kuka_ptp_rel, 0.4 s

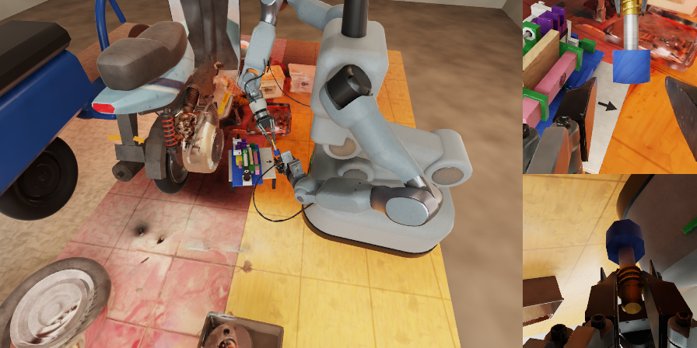R joints 37 64 -116 101 -113 -13 41, 228 8 301, -53 56 -64, -83 -49 26, 16. L joints 118 -54 -25 -117 -16 -11 33, 188 58 275, 50 -80 -33, -79 -58 19, 44. Camera 63 880 1126, 16 -63 -76, -97 -25 0

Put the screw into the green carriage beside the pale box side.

R: GRIP(0.0)
L: PTP_REL {A1 -2.90, A2 -1.31, A3 2.26, A4 1.09, A5 0.84, A6 0.99, A7 -0.12}
